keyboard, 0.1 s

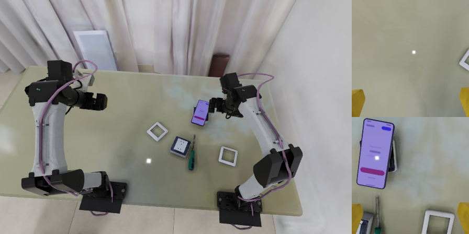R 238 712 443, 4 94 34, 99 1 -15, 94. L -324 608 415, 4 87 48, 99 1 -10, 94. Camera 914, 2 87 50, 100 -3 0

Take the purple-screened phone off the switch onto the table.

R> a10 f7 w8 k1 e1
